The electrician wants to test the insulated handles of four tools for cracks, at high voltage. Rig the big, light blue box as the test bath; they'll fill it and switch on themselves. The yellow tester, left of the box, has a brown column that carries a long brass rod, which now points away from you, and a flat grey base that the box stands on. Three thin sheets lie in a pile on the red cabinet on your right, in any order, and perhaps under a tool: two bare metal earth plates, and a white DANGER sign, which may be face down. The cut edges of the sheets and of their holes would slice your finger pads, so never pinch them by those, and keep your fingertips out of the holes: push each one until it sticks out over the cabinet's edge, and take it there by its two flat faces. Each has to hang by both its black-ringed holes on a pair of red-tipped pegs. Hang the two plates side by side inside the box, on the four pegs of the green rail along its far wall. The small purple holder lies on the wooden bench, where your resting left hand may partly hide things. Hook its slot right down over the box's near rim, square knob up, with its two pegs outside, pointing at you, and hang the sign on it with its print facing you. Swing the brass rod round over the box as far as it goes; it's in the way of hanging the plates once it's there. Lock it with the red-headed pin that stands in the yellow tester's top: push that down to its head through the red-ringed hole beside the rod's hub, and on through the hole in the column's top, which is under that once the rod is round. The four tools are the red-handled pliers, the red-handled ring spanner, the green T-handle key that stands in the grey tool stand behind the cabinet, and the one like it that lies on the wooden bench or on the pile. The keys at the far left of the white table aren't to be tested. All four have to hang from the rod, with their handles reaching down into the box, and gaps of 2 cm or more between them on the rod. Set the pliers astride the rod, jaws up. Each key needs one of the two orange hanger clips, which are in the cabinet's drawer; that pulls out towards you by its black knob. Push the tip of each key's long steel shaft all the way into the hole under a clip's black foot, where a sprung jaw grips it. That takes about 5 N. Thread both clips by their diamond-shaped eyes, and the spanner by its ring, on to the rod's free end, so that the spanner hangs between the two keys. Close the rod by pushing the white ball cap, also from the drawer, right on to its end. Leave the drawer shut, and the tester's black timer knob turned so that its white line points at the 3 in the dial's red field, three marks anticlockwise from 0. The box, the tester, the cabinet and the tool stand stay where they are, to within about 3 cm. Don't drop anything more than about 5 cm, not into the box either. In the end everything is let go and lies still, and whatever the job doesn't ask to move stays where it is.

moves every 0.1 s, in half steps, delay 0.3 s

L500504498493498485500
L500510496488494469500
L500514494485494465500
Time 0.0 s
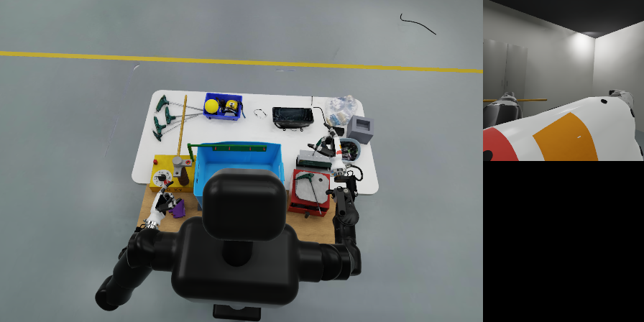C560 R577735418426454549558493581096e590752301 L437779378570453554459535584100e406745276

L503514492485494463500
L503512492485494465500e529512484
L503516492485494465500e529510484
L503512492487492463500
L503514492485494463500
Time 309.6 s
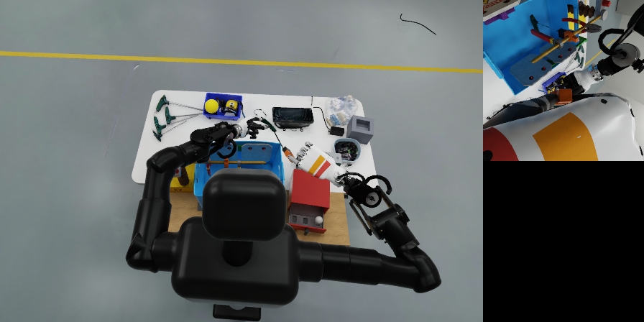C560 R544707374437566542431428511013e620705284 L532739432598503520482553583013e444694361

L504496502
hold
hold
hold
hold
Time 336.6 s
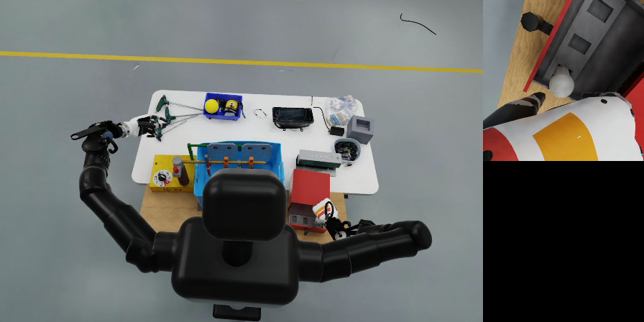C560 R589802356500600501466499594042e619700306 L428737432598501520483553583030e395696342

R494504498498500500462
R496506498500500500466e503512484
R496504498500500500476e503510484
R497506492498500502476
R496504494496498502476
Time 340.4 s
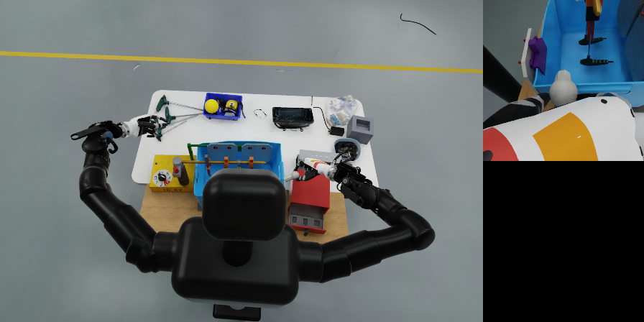C560 R558761386416553488496516599029e618694309 L428737432598501520483553583030e395696342

R472498522488514533490
R472496520490512529490
R477496516492510525490
R483498515494508522490
R491500509497506512490
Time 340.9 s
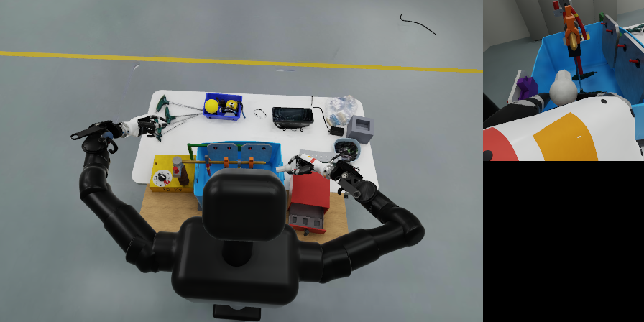C560 R550759392403524495502526597029e617700313 L428737432598501520483553583030e395696342

R493500508497504508490
R491496509495504510490
R489498509495506514490
R489498509497506514490
R489500509497506512490
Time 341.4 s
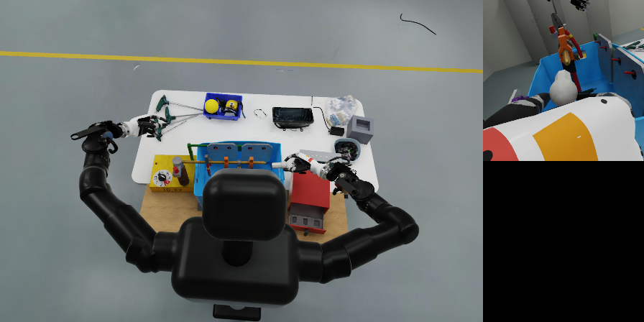C560 R546758395400510500503531595029e616704315 L428737432598501520483553583030e395696342

R493498510497504508490
R498500506
hold
hold
hold
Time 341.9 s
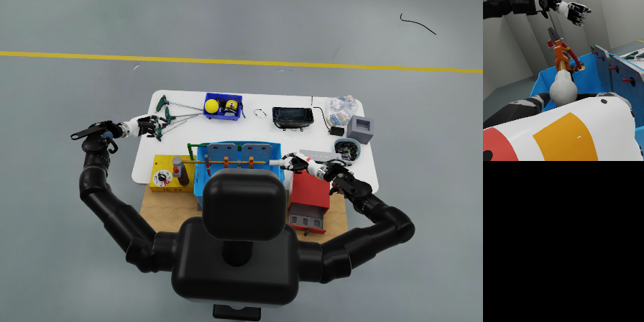C560 R544758397400500504504534594029e615707316 L428737432598501520483553583030e395696342

R492500501
R486500501500500502490
R484500501
R486500501
R486500501
R486498501
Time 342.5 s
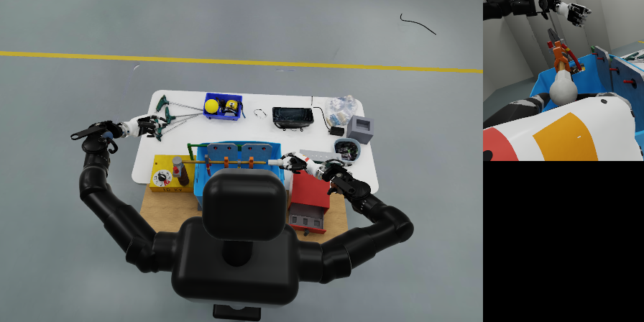C560 R542758397400499504504535594029e614708317 L428737432598501520483553583030e395696342

R486498501
R492498501
R498498502
hold
hold
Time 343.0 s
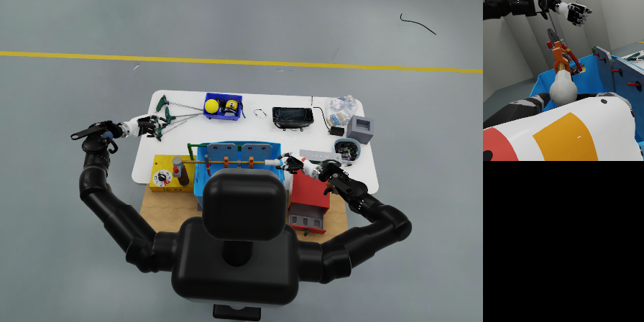C560 R539758397400499504504535594029e614708318 L428737432598501520483553583030e395696342

R494496502502500502490
R488496503
R484498503
R482498501
R482498501
R484498501
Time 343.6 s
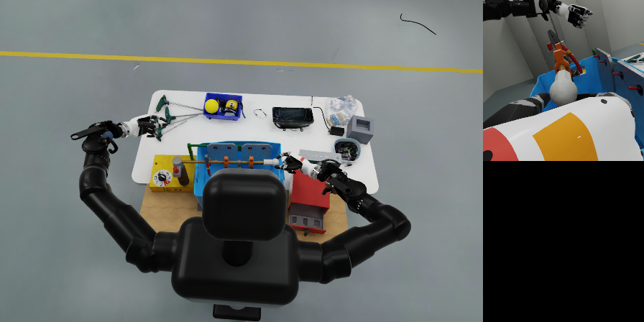C560 R537758397400498504503534594029e613709319 L428737432598501520483553583030e395696342

R486498499
R490498499
R490498501
R490498501
R490498499
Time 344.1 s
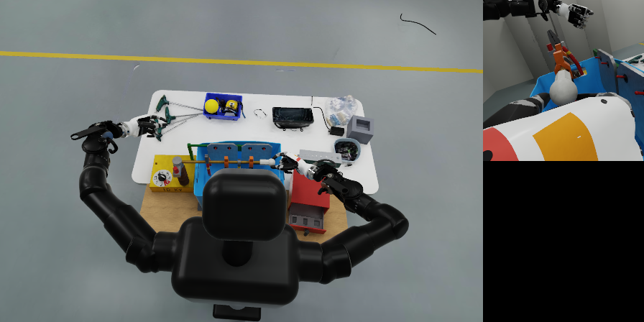C560 R534758397400498504503534594029e612710320 L428737432598501520483553583030e395696342

R494498500
R496498500
R496498500
R494498500
R496498498
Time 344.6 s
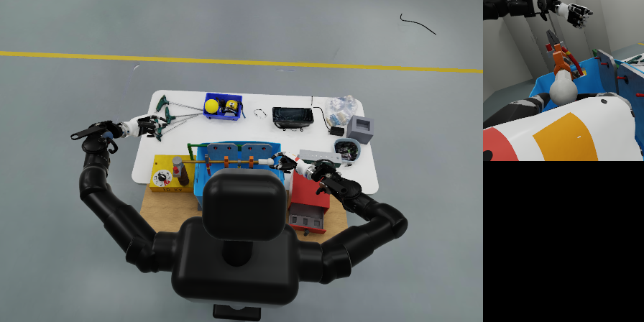C560 R532758398400498505504534594029e612710320 L428737432598501520483553583031e395696342

R496498498
R496498498
R496500498
R496500498
R496500498
R496498498
R496498498
hold
R494500498
R490500499
R490500497
R492498495
R492498495
R492500495
R492500493
R492498493
R492498495
R492500495
R492500493
R492498493
R492498493
R492500493
R492500493
R496500494
R500500494
R502500494500498502517
R502500496500500502517
R502500498500500500518
R506504500500500498511
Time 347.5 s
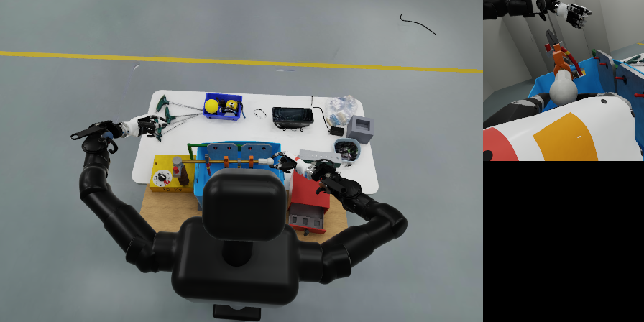C560 R532758398400498505504534594029e612710320 L428737432598501520483553583031e395696342

R538502499500502498506
R568498499
R558502504
R547518485492514497500
R549530463486520499500
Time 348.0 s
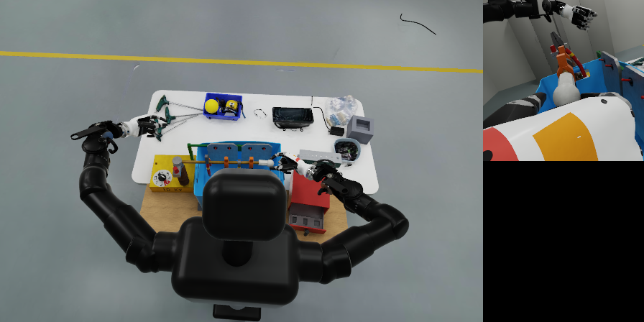C560 R535757396400497503502534594040e613709319 L428737432598501520483553583031e395696342

R547532465486518497500
R543534463486518497500
R545538457484522497500
R545538455482522497500
R545538455482522497496
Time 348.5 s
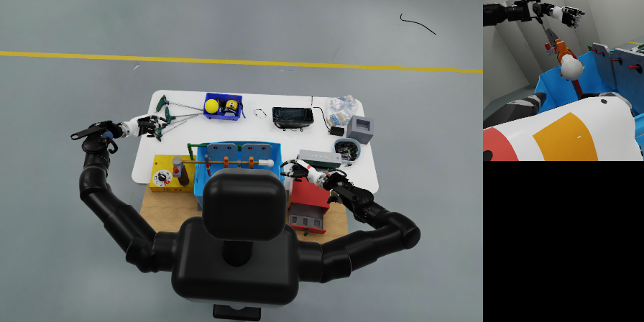C560 R545761390401498514512541590040e617706311 L428737432598501520483553583031e395696342

R548542451482524495500
R544538453484520495500
R542536453484520497500
R546540451482524497500
R544538453482522497500
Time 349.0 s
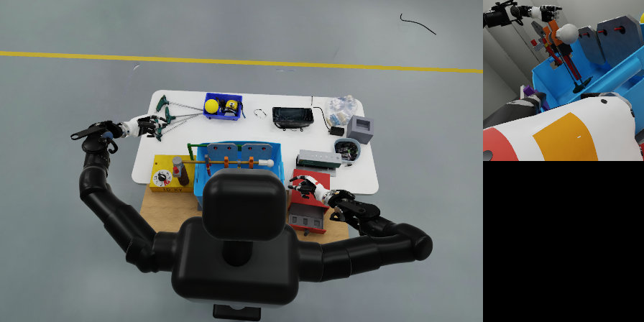C560 R554769379405502532528553580040e620701302 L428737432598501520483553583031e395696342

R542538453484522497500
R542540449484524497500
R540540451482520497500
R538540451482520497495
R540542449484524495495
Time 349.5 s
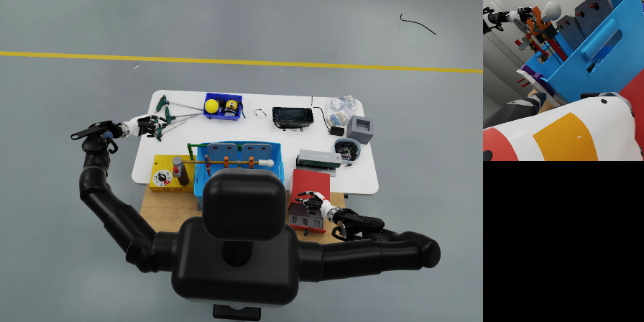C560 R562778367413508549542563565040e621698296 L428737432598501520483553583031e395696342

R536540448484522495500
R534542448484520497500
R536544446484522497500
R534542446482520497500
R530544446482520497495
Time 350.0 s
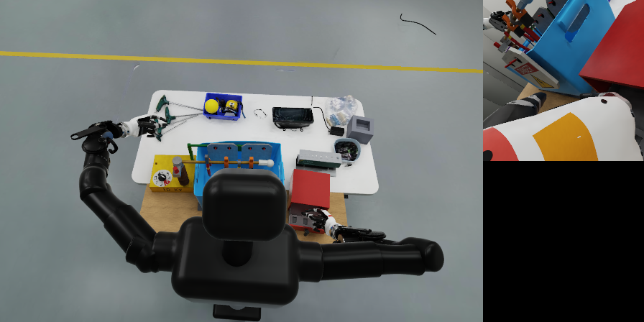C560 R569787355424517563554571546038e621697293 L428737432598501520483553583031e395696342

R534546448482524497495e499516484
R527540456484520497500e499516484
R533544462480522497500
R536546469478524498500
R525532482486516499500
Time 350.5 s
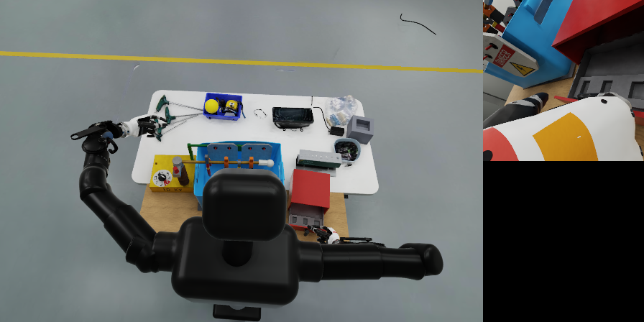C560 R576797343437527573561575525033e621700290 L428737432598501520483553583031e395696342

R524528496484514499493
R528530500480518499493
R528524506486516497500
R518516503492508497500
R518514503492506497500
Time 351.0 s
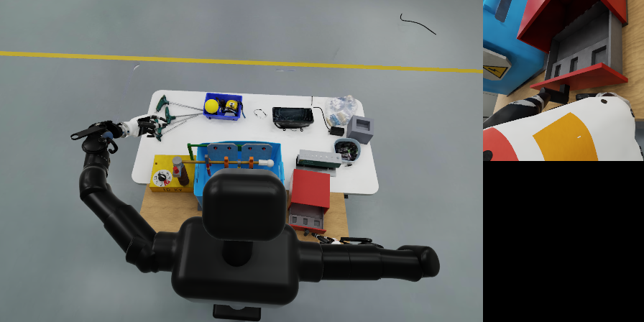C560 R582806338450539577563578501027e621703290 L428737432598501520483553583031e395696342

R520514505490508499500
R518512505492508499500
R518512505492508497500
R518514503492508497500
R518512505494508498500
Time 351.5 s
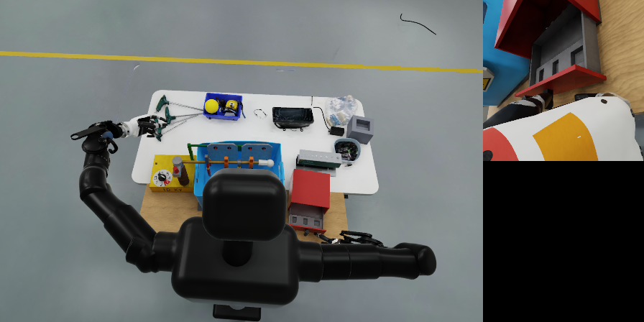C560 R585810340456546578562578489026e621706292 L428737432598501520483553583031e395696342

R518512503492506497500e499498520
R514506501496504498500e499496518
R510500507
R508500501
R508502499
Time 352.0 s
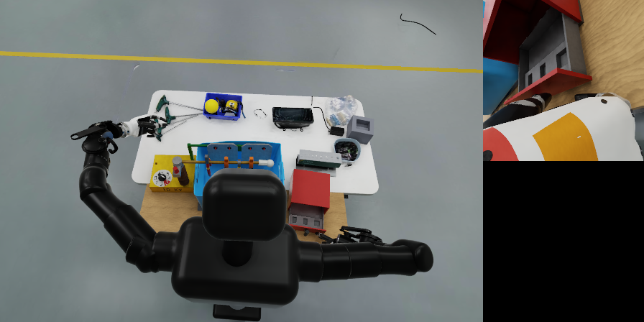C560 R587813340461551577560577480026e620707294 L428737432598501520483553583031e395696342

R510502497
R508502497
R506500498
R506500498
R506500498
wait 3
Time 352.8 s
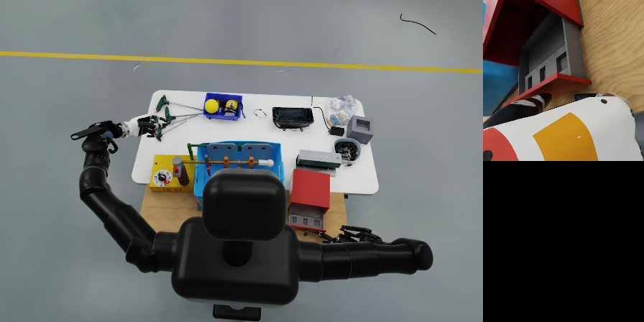C560 R587813341462550577561577480026e620707295 L428737432598501520483553583031e395696342

R503500520
R507500541
R506498555
R506498557
R506498557
R506498551
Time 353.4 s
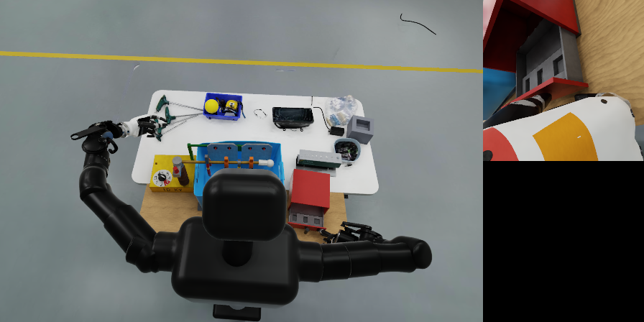C560 R589813345462552577561576479026e620707297 L428737432598501520483553583031e395696342

R503496536
R500496530e496496524
R500498530e496496526
R500496532
R498498524
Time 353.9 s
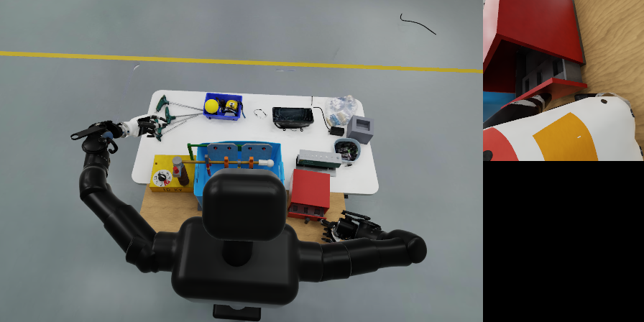C560 R591813355463552577561576479026e619709302 L428737432598501520483553583031e395696342

R499500518
R497498512
R497498512
R497500514
R497500514e497494518
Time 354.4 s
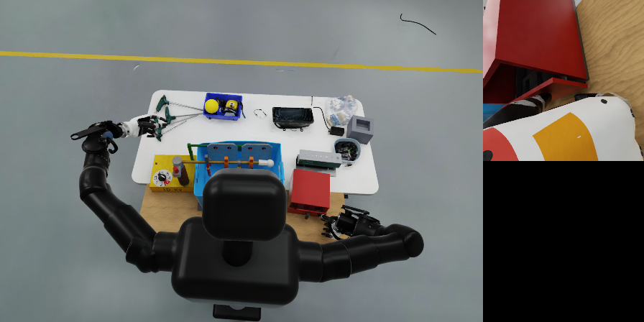C560 R592813360463551577561576479026e618709306 L428737432598501520483553583031e395696342

R497498514e497492520
R497496514
R497496512
R497496510
R497496508
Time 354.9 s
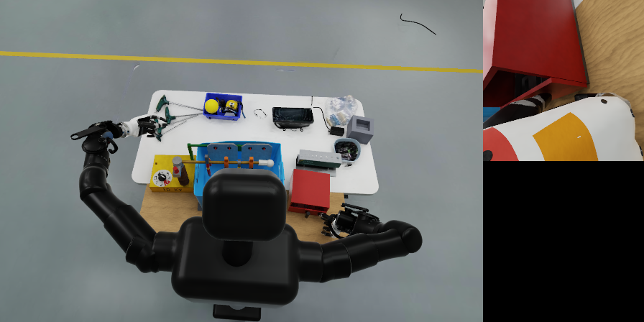C560 R592814362463552577561576479026e618708308 L428737432598501520483553583031e395696342

R497496508
R497496508
R497498508
R498498506
R498498504
R498498504
R498498504
hold
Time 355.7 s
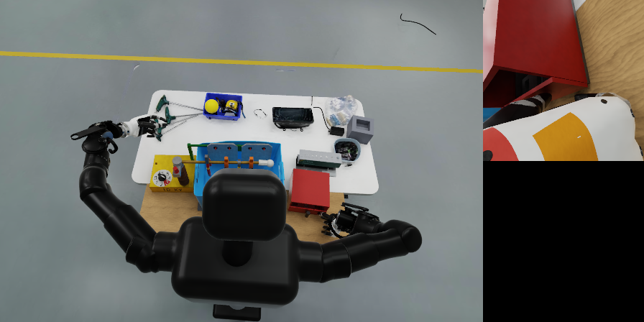C560 R592813362462551577561576479026e618708308 L428737432598501520483553583031e395696342

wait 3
R494488473
R490476445
R498446446496498502500
R503418464496494502500
R507396486502492500500
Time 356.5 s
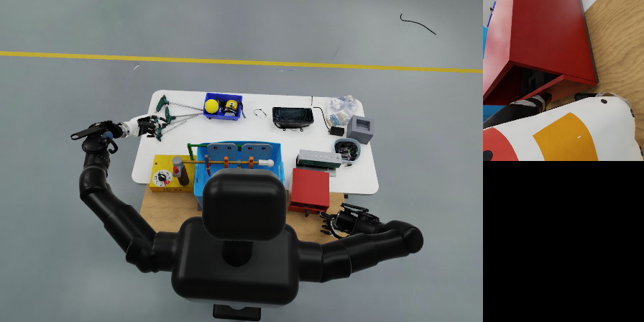C560 R590810361461549578561577482026e618705306 L428737432598501520483553583031e395696342

R507392488502494500500
R509392491512494503512
R511394493520492507512
R507418492523492512514
R498438498525490516512
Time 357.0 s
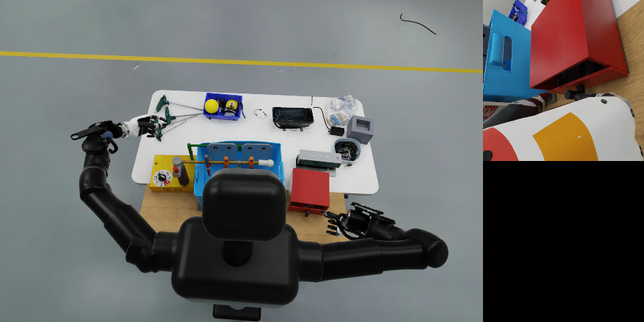C560 R589787356454546576560579488026e620689294 L428737432598501520483553583031e395696342

R501474492511496511507
R511500489
R507506490
R505506490
R505506490
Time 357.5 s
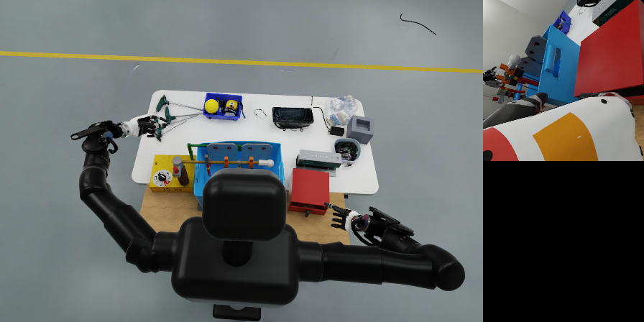C560 R587770357444526579552585509037e617678282 L428737432598501520483553583031e395696342

R505506490
R503506492
R502504496
hold
hold
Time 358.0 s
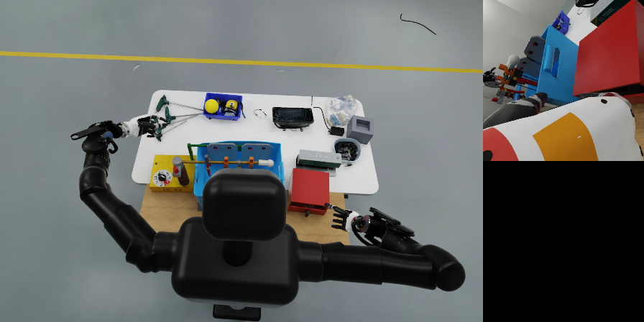C560 R588770356445527579552585507037e617677281 L428737432598501520483553583031e395696342

hold
hold
hold
hold
hold
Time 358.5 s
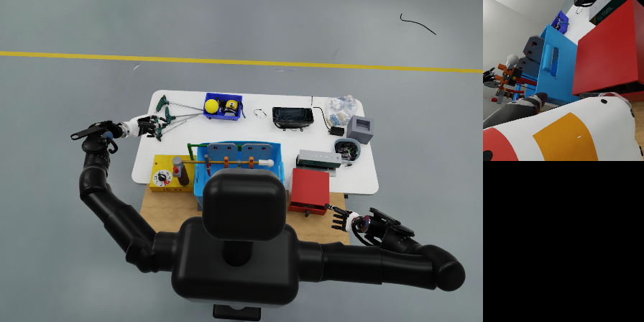C560 R588770356445527579552585507037e617677281 L428737432598501520483553583031e395696342

hold
hold
hold
hold
hold
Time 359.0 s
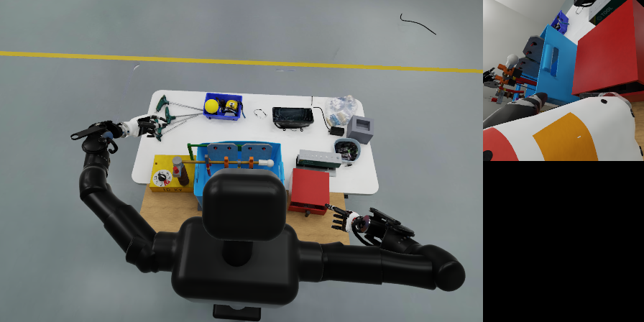C560 R588770356445527579552585507037e617677281 L428737432598501520483553583031e395696342

hold
hold
hold
hold
hold
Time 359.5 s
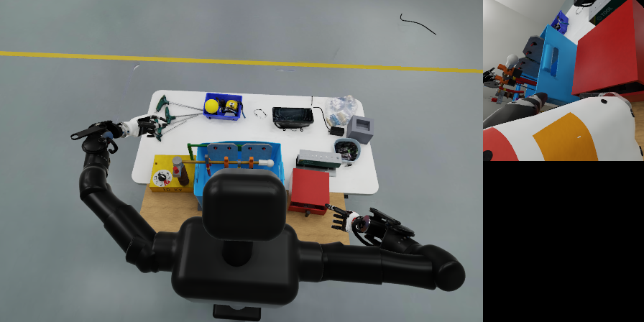C560 R588770356445527579552585507037e617677281 L428737432598501520483553583031e395696342

done
